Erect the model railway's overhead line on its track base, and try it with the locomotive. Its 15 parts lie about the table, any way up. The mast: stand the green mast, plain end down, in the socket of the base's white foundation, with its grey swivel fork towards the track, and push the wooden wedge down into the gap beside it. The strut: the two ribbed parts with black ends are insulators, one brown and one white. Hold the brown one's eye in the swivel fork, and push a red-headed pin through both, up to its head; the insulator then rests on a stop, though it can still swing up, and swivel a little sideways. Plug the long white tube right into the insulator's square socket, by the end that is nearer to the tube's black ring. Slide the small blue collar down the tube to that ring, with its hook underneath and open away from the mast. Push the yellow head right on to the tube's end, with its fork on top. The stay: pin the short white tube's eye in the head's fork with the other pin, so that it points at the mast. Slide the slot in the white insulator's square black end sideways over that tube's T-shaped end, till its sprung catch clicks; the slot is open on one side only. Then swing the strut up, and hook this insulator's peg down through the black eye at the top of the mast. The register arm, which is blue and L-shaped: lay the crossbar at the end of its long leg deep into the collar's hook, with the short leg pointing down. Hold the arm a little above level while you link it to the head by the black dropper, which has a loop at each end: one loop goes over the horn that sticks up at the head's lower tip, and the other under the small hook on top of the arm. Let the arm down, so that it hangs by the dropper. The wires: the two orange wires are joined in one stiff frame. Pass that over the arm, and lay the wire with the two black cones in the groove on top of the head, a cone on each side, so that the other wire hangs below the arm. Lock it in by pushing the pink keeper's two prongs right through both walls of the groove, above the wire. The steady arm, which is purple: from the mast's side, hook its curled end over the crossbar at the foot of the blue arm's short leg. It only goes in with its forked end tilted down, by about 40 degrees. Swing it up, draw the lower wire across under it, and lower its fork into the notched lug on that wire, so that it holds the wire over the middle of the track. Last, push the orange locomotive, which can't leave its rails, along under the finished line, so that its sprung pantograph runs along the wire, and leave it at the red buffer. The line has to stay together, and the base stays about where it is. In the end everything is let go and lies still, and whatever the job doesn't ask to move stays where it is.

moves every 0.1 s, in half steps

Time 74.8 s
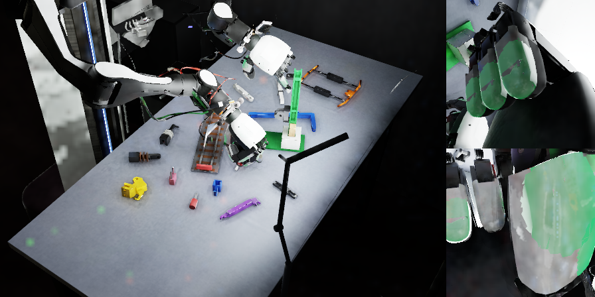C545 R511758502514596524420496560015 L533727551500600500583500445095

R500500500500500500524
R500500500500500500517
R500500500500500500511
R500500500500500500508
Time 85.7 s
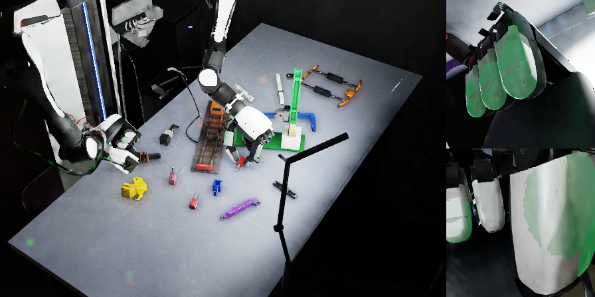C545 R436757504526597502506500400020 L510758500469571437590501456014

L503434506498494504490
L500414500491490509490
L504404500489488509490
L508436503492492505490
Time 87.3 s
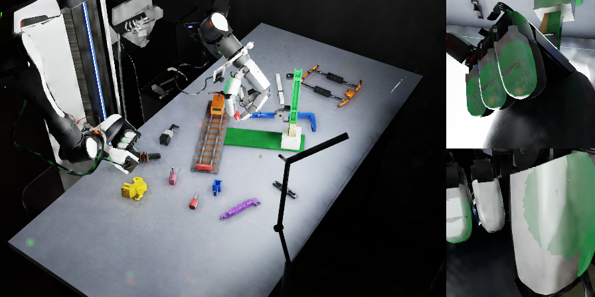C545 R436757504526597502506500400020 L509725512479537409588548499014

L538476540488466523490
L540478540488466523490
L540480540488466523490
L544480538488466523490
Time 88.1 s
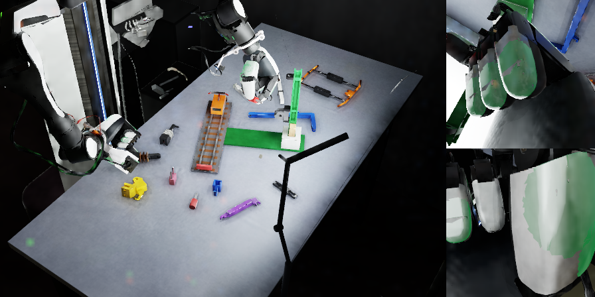C545 R436757504526597502506500400020 L521721523511521403562575523014

L546488533488466523490
L546488531488466523490
L547488529488466523490
L545490527488466521490
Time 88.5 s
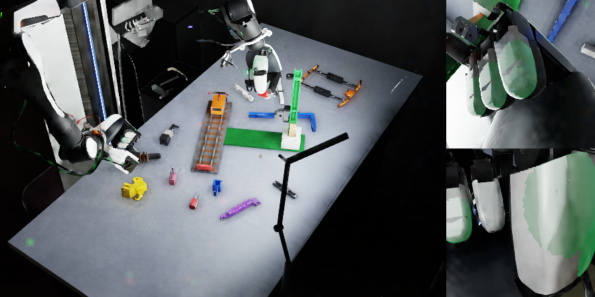C545 R436757504526597502506500400020 L528720528529517406542586529014

L545492527486466522490
R500476502 L543492526486466524490
R500452502 L545492523486466524490
R515432506502500500490 L540494520488470519490
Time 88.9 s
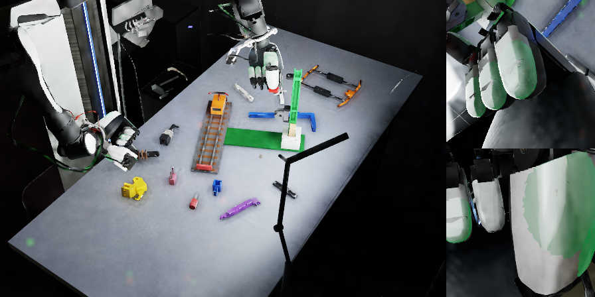C545 R436753504524597501505500400020 L535719532547515413522593528014

R532424513506500499490 L536494516490476517490
R540426516506500497490 L530494513492478515490
R550438521506500497490 L529494511492478515490
R559450524506498499490 L527494509490480515490
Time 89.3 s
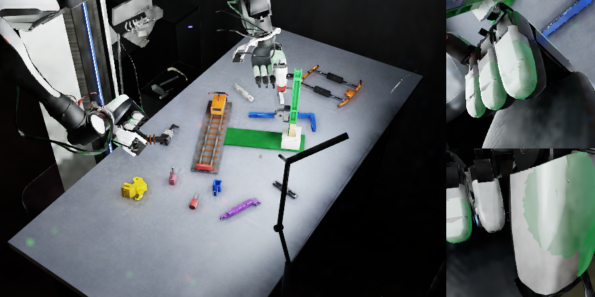C545 R444742507522597505505504400020 L540719533557516420507597525014

R569456525508498499490 L527494507490480515490
R550468521506498497490 L521494506493486509490
R550472517504500498490 L521494506493488509490
R556470516500500504490 L523494504489484513490
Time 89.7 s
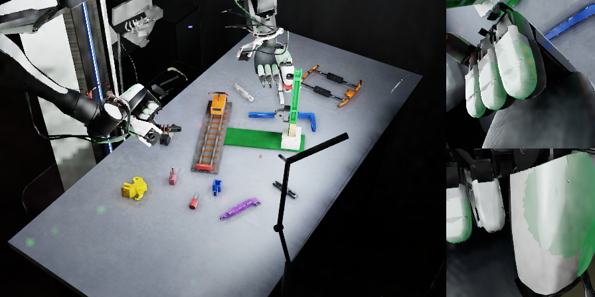C545 R453736510520598507505506400020 L544719534564517425497598520014

R572462518500500502490 L529494505490480515490
R556470516 L521496504493486511490
R554476516502500500490 L520496502493488511490
R560478516499502506490 L520494500489484513490
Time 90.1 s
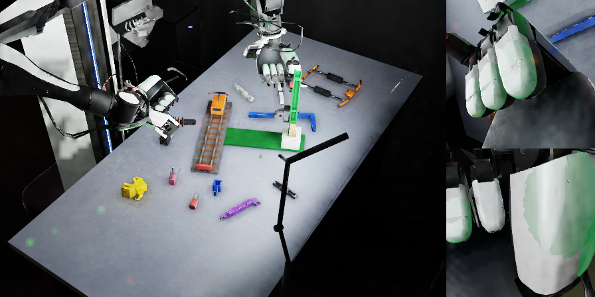C545 R464731512516598507503506400020 L549719535570519431487598513014

R578468518498502504490 L526494499487482513490
R558476518 L518494500491488509490
R556482520500502502490 L520496500491488509490
R561482522499504508490 L524494497489484513490
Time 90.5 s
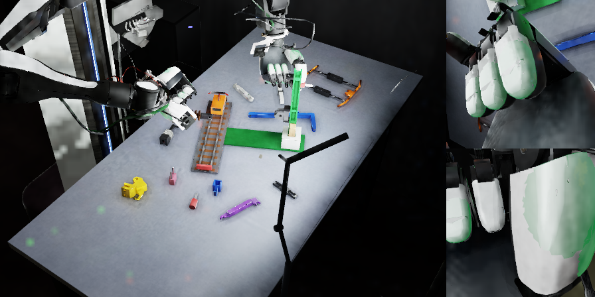C545 R475727515512599505500505400020 L553718535575520437478597505014

R577476526497504508490 L528494497490482515490
R561478524 L520494498491488511490
R559482526498502504490 L520494496491488509490
R561482526499504510490 L523492493489484511490
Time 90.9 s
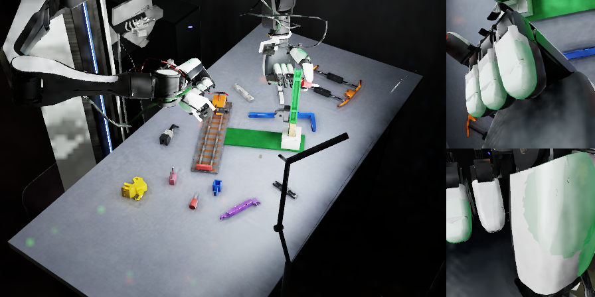C545 R486723518506600503495504400020 L557718535579523444470595497014

R575480528497506510490 L527492493487482513490
R559480526499504506490 L519492494489488509490
R559484526497504506490 L519492494489488509490
R563486523497508512490 L523494493487486513490
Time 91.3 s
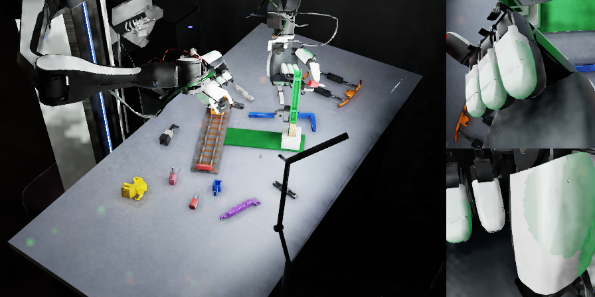C545 R497721521498600501490501400020 L561717534583525450464592486014

R575482524497510512490 L527492491487484513490
R559484524499506508490 L521492494491488509490
R548496519497502506490 L515492492491490507490
R540506514497502506490 L515492492491492507490
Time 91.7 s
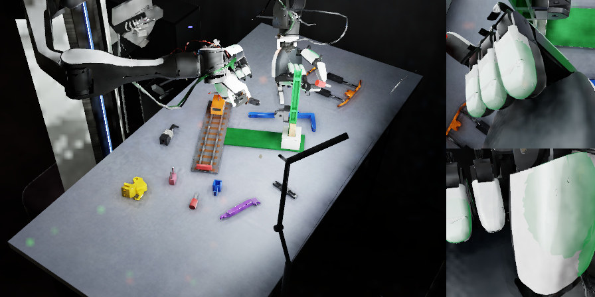C545 R507719524492600500485499401020 L565716532585528455459588477014

R539510508499504506490 L515494492491492507490
R531508509501504506490 L513496495492494505490
R525506505 L510496495494494505490
R519504504498502502490 L508494497496496504490
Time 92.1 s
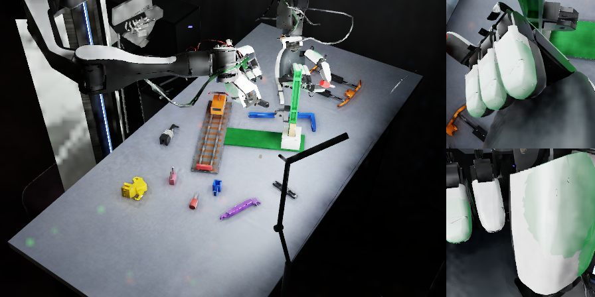C545 R513720525490599500483498402020 L568716532586529458457586472014

R517504504498502504490 L506494497496496502490
R517504504 L506494497496496502490
R517504504498502502490 L506494495496496502490
R514504502498504502490 L506494495496498502490
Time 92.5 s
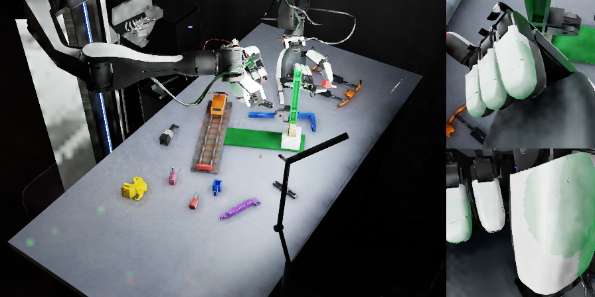C545 R516721526488599499481497402020 L569716531586530460457585469014

R508502503 L504494498
R504500502 L502494500
L500496500
L498496500
L498496500
hold
R504506502502496500490
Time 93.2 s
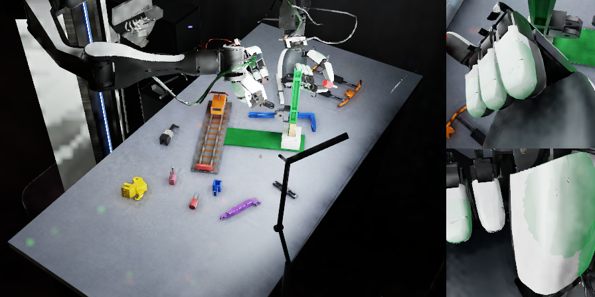C545 R517721526487599499481497402020 L570715531587530460456584469014

R508510501504494500490
R506510499504494502490
R506510499
R510510499
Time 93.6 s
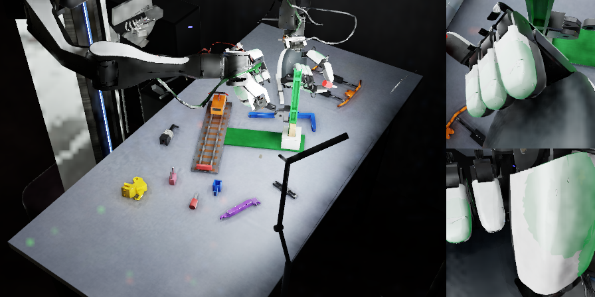C545 R518723526487599500484498401020 L569715531586530459456584469014

R510508501
R504504502
hold
hold
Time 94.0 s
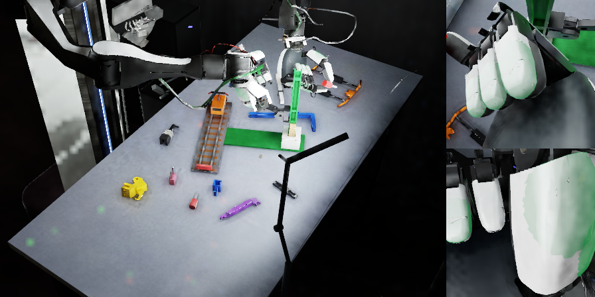C545 R519724526487599500484498401020 L569715531586530459456584468014

hold
R500500502
R500502502
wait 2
R506504499
R510508499
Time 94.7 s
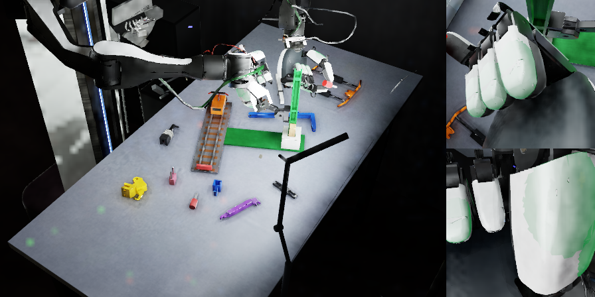C545 R520724526487599501484499401020 L569715531586530459456584468014

R510510499
R510512501
R506508501
R502504502
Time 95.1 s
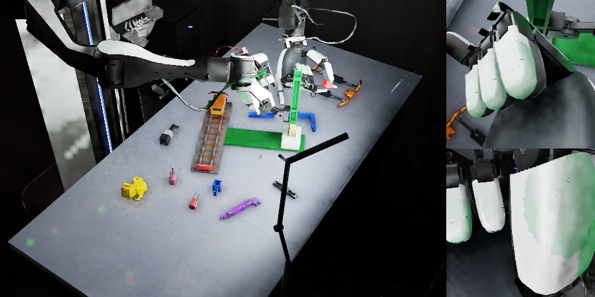C545 R521726526487599501484498401020 L569715531586530459456584468014

hold
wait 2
R504504500
R508508499500500498490
R508508499
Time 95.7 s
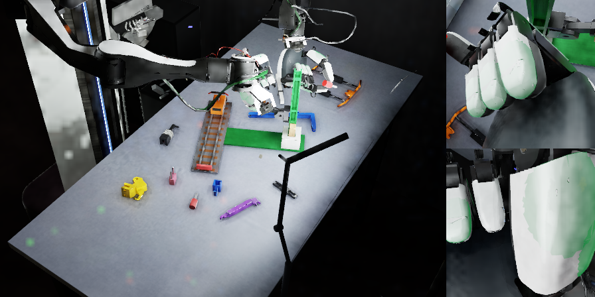C545 R522727525488599500484498401020 L569715531586530459456584468014

R508510499
R510510499
R508508499
R502504502
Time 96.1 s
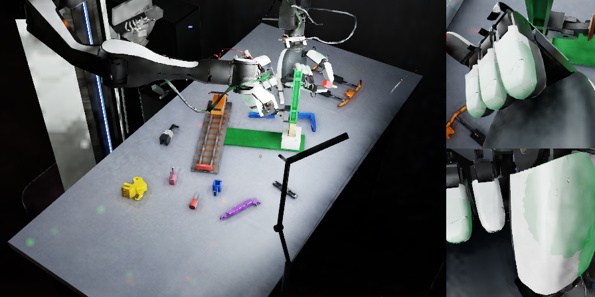C545 R523727525488599501484499401020 L569715531586530459456584468014

R500504502
R498504502
R498504502
R500504502
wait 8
L500498504503512492490
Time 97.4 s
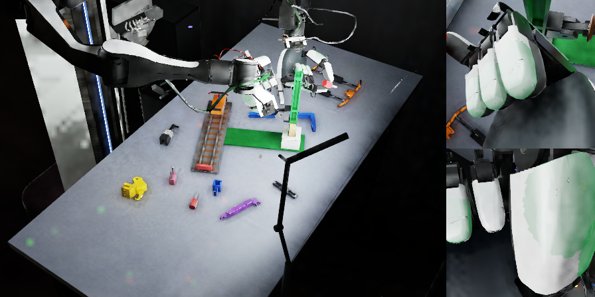C545 R523728525488599501484499401019 L569715531586529457457585469014

L501498510508526483490
L502502518512528481490
L507502523512528479490
L502502520512528479490
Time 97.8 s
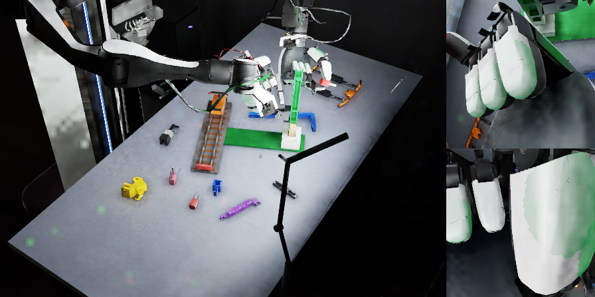C545 R523728525488599501484499401019 L568714532578520441464592483014

L500504520512528481490
L494506521512530481490
L494506521510530481490
L494508523510530481490
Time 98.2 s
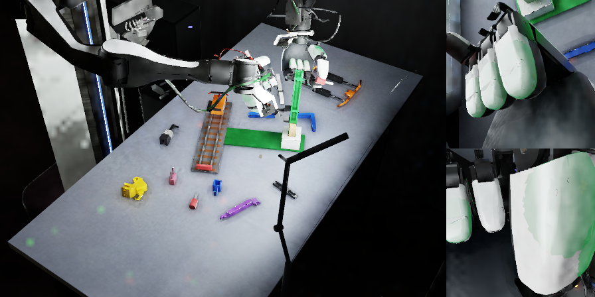C545 R523728525488599501484499401019 L565714534564514425475597497014

L494510523512530481490
L492510523512530481490
L490510521510530481490
L490510519510530483490
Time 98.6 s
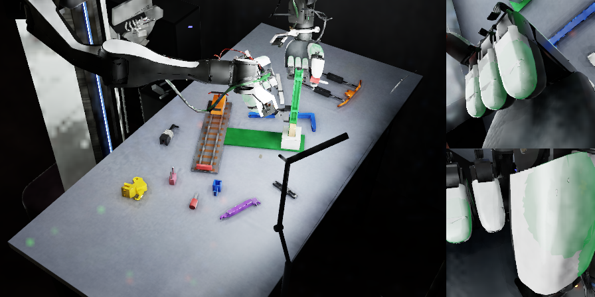C545 R523728525488599501484499401019 L562716537547512412489599507014

L490510519510528481490
L490510519510530481490
L488510517508532481490
L488512515508530479490
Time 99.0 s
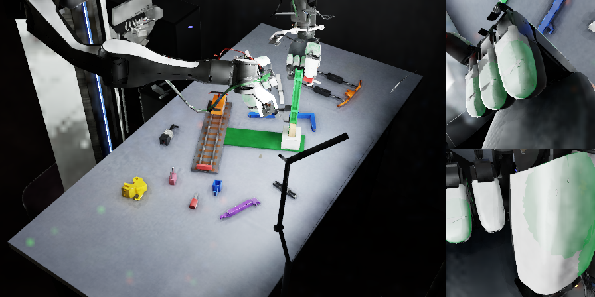C545 R523728525488599501484499401019 L559717540527512404505599514014

L487514511510530479490
L487512511508530479490
L487510509508532479490
L489510507506532479490
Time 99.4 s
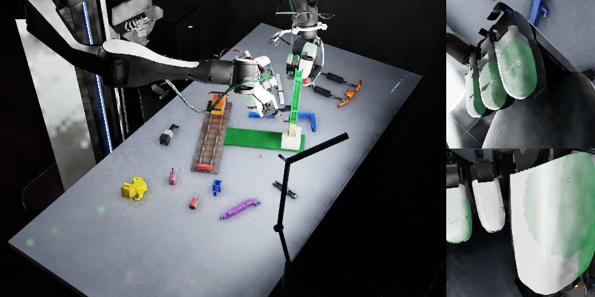C545 R523728525488599501484499401019 L555720542506515401523596516014

L487514505508532479490
L488514501508530479490
L486516501508532477490
L484516498506532479490
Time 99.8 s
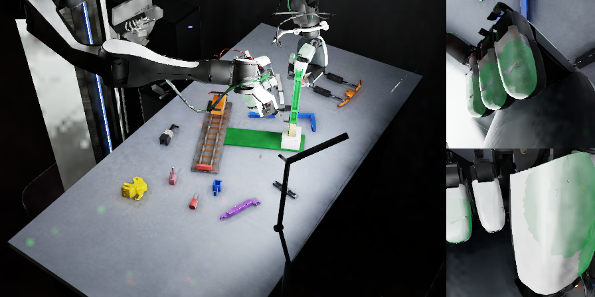C545 R523728525488599501484499401019 L553722544487521403540590514014

L482516498506534479490
L482518498508534481490
L483518496508534481490
L483520492508534481490
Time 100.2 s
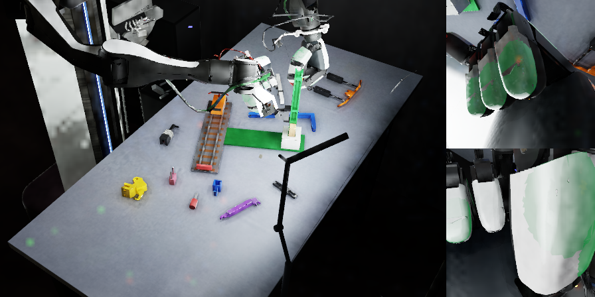C545 R523728525488599501484499401019 L550726545468530410555583508014

L481520488508534483490
L478520486510534483490
L476520482510536483490
L476520478508536485490
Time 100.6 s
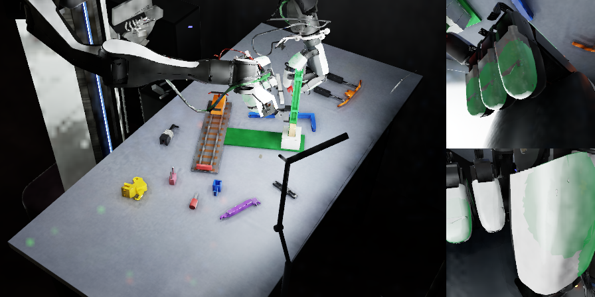C545 R523728525488599501484499401019 L546730544452541422565576499014

L473520473509536487490
L478514468507526489490
L484508463503516494490
L487504469502512496490
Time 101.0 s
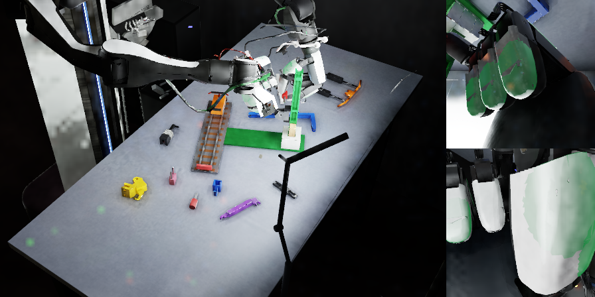C545 R523728525488599501484499401019 L543732540443547432569572492014

L489504475502508498490
L492504479502508498490
L494506483502506498490
L494506483502506498490
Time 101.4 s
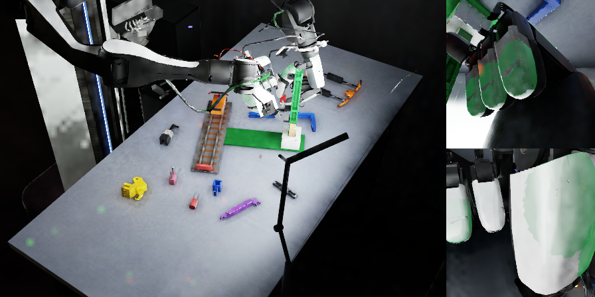C545 R523728525488599501484499401019 L541732536441548435570571489014

L494504483502506498490
L497502488
L497502492
hold
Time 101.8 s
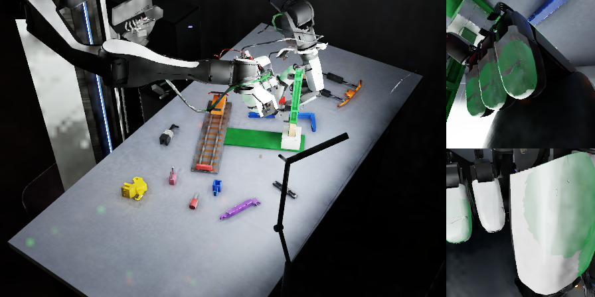C545 R523728525488599501484499401019 L541733535440549437570571488014

hold
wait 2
R500500500500500500504 L500502496
L497502490502502502490
R500500500500500500490 L497504492
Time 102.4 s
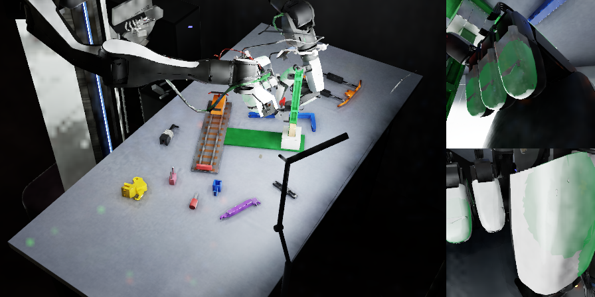C545 R523728525488599501484499401019 L541733534439549438570571488014

R500500500500500500504 L497504492
L497502492
L501498494
L502496496
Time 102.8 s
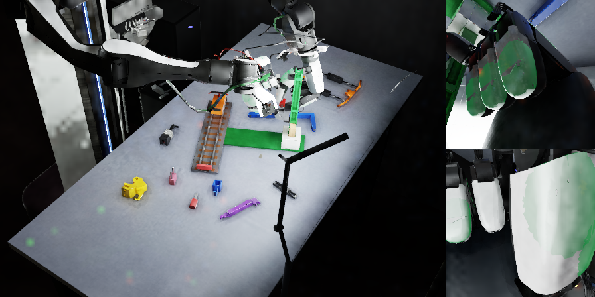C545 R523728525488599501484499401019 L541733533439549438569571488014

L502496496
L498496498
L496496498
L494502499
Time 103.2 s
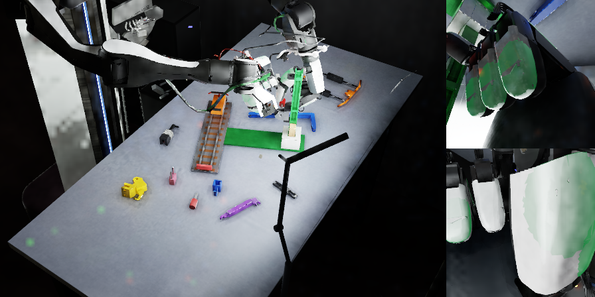C545 R523728525488599501484499401019 L541733533439549438569571488014

L492506499
L496506498
L500506498
R498498498 L504502498498504500490
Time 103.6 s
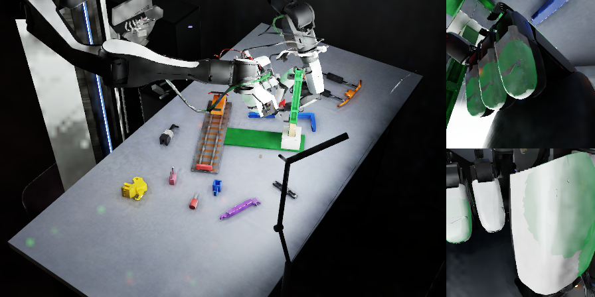C545 R523728525488599501484499401019 L541733532439549438569571487014

R496494498 L504500496498510500490
R498500498 L501496494502504500490
R496508500 L497494490508496499490
R502506500 L491496495508492499490
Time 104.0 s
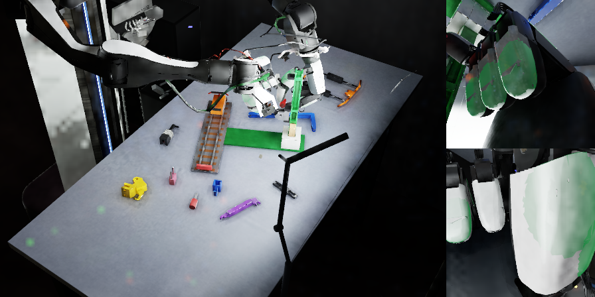C545 R523728525488599500484498401019 L541733533439551440570571490014

R506500499 L491500495502490500490
R506496499 L493504495494494501490
R506494499 L493504495488498501490
R500494500 L497504494488504501490
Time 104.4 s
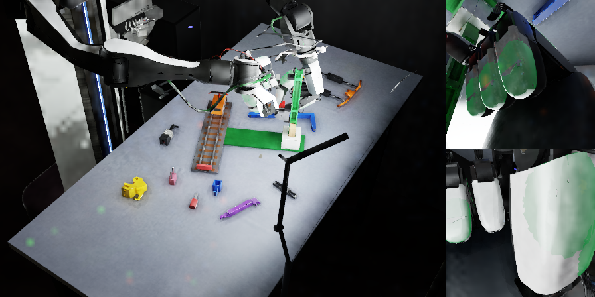C545 R523728525487599501485499401019 L540733531441549436570570489014

R498496500 L500504498492508503490
R496502498 L502500498500508502490
R492506499 L501496494506508499490
R494508499 L497496492510504499490
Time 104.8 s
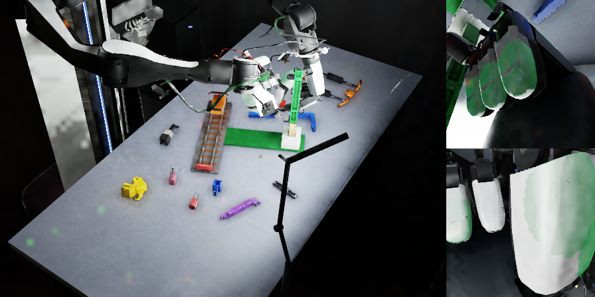C545 R523728526488599500484498401019 L541733531437549440569571486014

R498508498 L495496490510498499490
R504502500 L493500495506492499490
R506498499 L494502499500490500490
R504496500 L496504500494494501490
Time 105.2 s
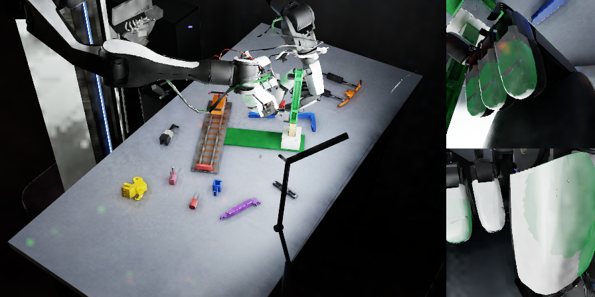C545 R523728525487599501485499401019 L540733530441551438570571492014

R504494500 L496504498488498501490
R500498500 L498502496492502501490
R496504500 L499498494500508500490
R496504498 L499498492502506500490
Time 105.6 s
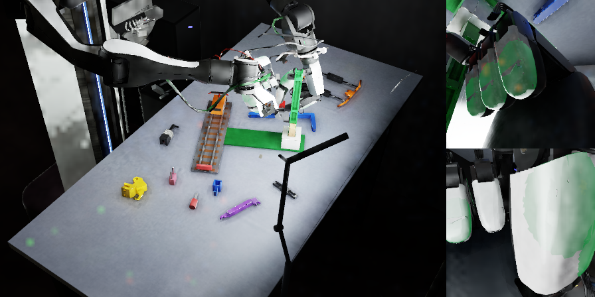C545 R523728525487599501484499401019 L540733530439549438570571488014

L497500492
L495500494
L495500494
L495500494
L497500494
L498500496
L498500496
L498500496
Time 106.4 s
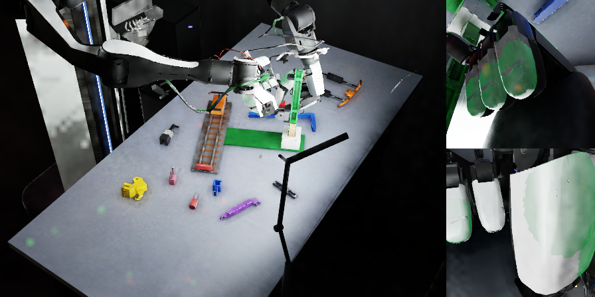C545 R523728525487599500484498401019 L540733530439550438569571489014

R500500500500500500523
R500500500500500500523
R500500500500500500515
R500500500500500500509
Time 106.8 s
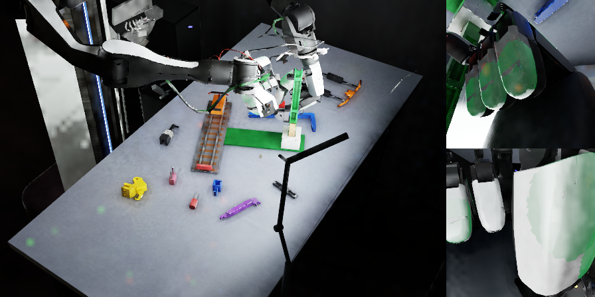C545 R523728525488599500484498401029 L540733530439550438569571488014

R498502500500500500507
R498502500500500500505
R500500500500500500505 L500500504
L503500506
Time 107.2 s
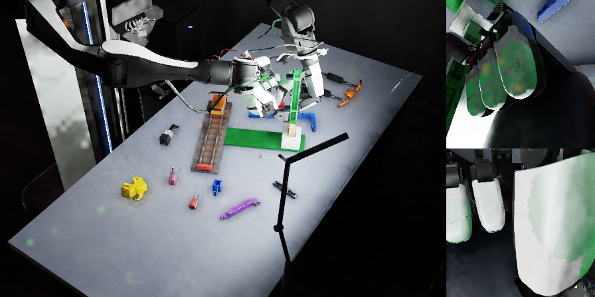C545 R523728525488599500484498401031 L540733529439549438569571488014

L503500506
L502500504
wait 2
L500500496
L497500490498498500490
L497498490
L499500488
L498500482
